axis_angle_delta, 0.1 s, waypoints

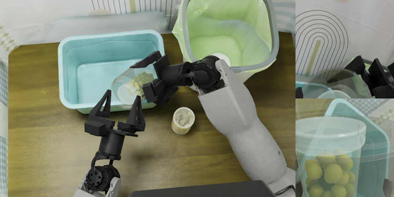R 485 59 273, 14 79 -59, 79 27 55, 87. L 424 106 337, 93 -31 22, -37 -84 40, 88. Camera 153 64 1273, 27 -2 -96, -8 -100 0

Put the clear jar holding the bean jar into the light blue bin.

right position: -0.1 -0.1 0.0; rotation: 0.23 -0.28 0.93 0.5; gripper: 7.1
left position: 0.8 0.6 -1.8; rotation: 0.12 0.58 0.80 1.7; gripper: 6.0
